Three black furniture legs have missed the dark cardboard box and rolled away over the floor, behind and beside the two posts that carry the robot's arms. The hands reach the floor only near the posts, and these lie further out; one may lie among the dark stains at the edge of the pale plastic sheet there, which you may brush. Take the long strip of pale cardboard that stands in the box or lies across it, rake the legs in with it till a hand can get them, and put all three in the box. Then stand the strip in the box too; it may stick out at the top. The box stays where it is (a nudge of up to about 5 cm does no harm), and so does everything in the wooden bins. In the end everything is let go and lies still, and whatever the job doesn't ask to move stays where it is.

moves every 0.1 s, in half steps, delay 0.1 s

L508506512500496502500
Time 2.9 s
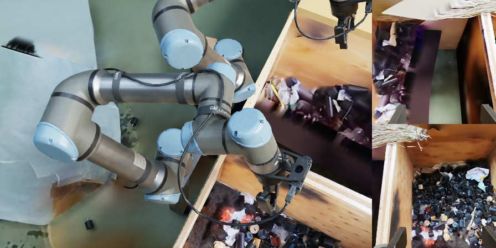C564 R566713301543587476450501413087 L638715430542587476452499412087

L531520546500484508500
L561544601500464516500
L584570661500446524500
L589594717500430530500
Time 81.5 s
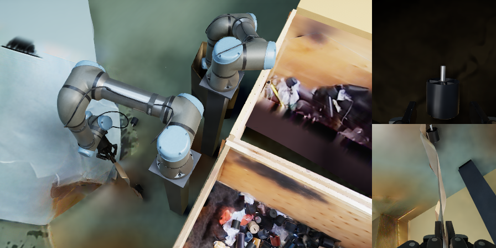C564 R402935401538578450589484542007 L570999574492598480490519598065

R520498520
R522498520502500498492
R524498522
R524498522504500498492
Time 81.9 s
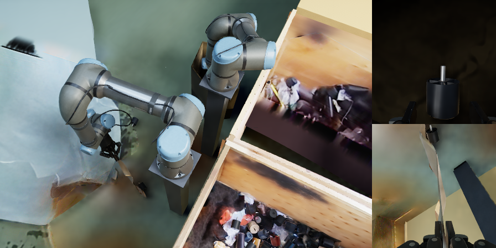C564 R407935404539578451589482542008 L570999574492598480490519598065

R526498522
R518498520502500498492
R520498520
R520500520502500498492
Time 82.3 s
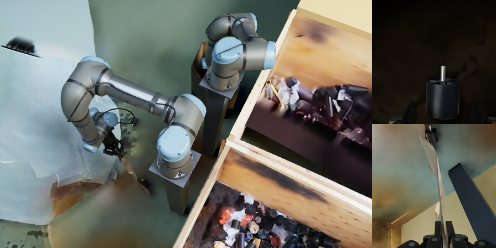C564 R411935408540578452589480542008 L570999574492598480490519598065

R524500522
R524500522504500498492
R526500522
R520500518
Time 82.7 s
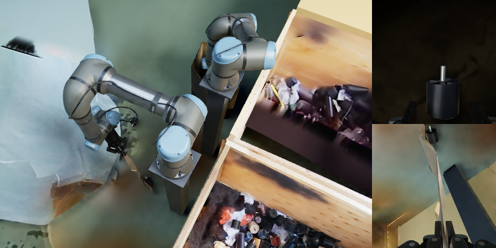C564 R416935411541578453588479542008 L570999574492598480490519598065

R520500520502500498492
R524500520
R528500522502500496492
R526500520
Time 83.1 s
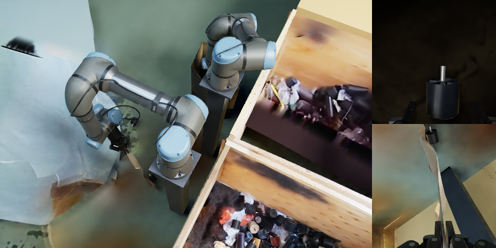C564 R420935415542578454588477541008 L570999574492598480490519598065

R526500520502500496492
R522500518
R524502518
R526502518502500498492
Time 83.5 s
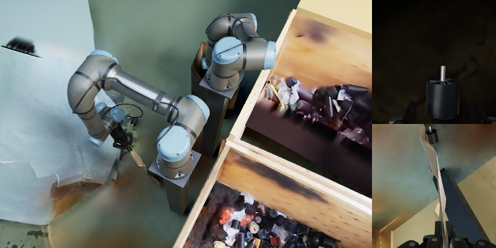C564 R424935418543578455588475541008 L570999574492598480490519598065

R528502520
R530502520
R528502520502500498492
R526502516
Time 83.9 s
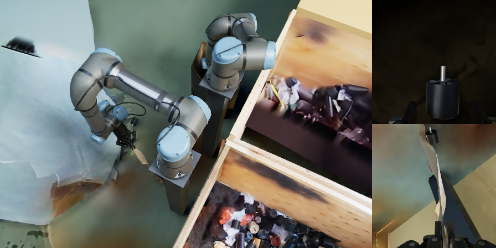C564 R428936422544578456587474541007 L570999574492598480490519598065

R524502516502500496492
R526504518
R530504520502500496492
R528504520
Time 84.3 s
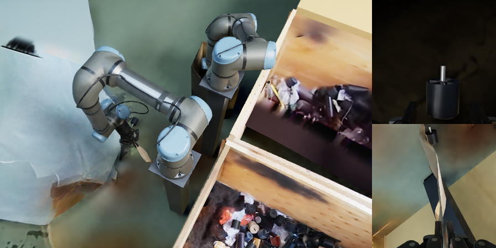C564 R433936425545578457587472541007 L570999574492598480490519598065

R528502520
R524502516502500498492
R500500500500500500492
R500500500
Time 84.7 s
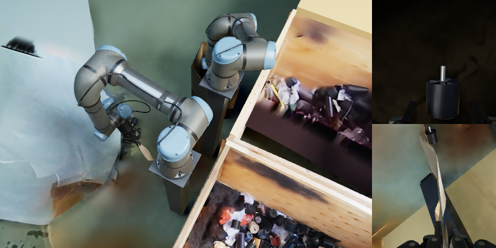C564 R436936427546578458587470540008 L570999574492598480490519598065

R488498488
hold
hold
hold
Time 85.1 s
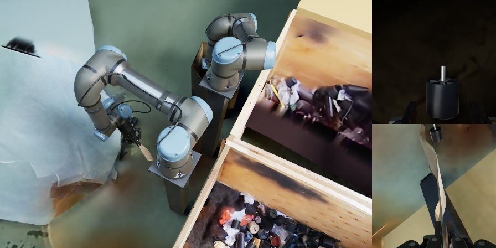C564 R435936426546578457587471541008 L570999574492598480490519598065

R498498502
R498496500
R498494500
R500492500
R504490504
R510488506
R520488510
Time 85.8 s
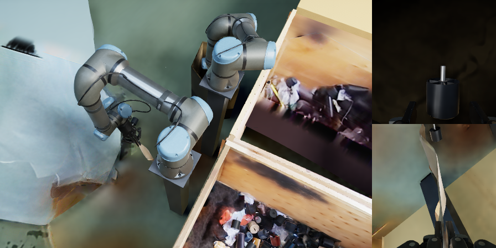C564 R436935427546578457587471540007 L570999574492598480490519598065

R526490512
R524494512500502502492
R522496514
R524496514
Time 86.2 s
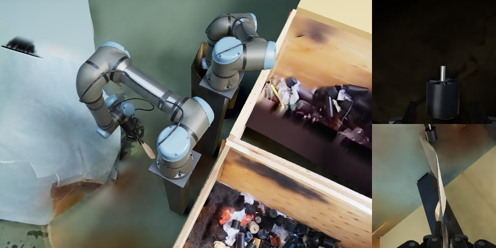C564 R440933429545578457587471540007 L570999574492598480490519598065

R528496518502500502492
R524498514
R522498516
R522498516
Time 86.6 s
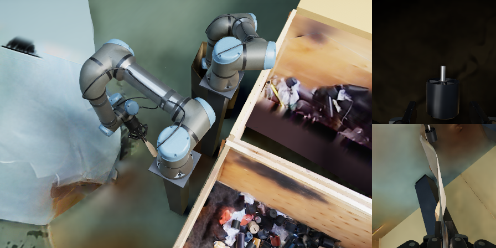C564 R444933431544579458588472539007 L570999574492598480490519598065

R526498520
R522498518498500502492
R522498518
R522498520
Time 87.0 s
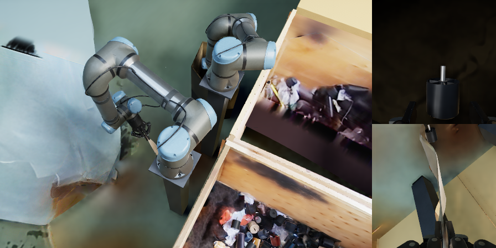C564 R449932434544579457588473539007 L570999574492598480490519598065

R524500522
R522500522
R522500522
R524498522
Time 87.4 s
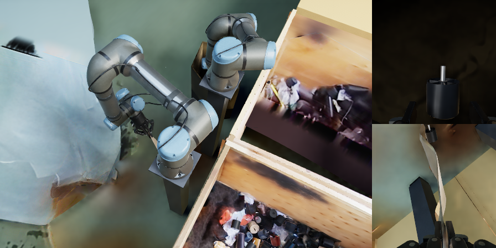C564 R453932438543579457588473539007 L570999574492598480490519598065

R524498522500500502492
R520498520
R520500520
R522500522
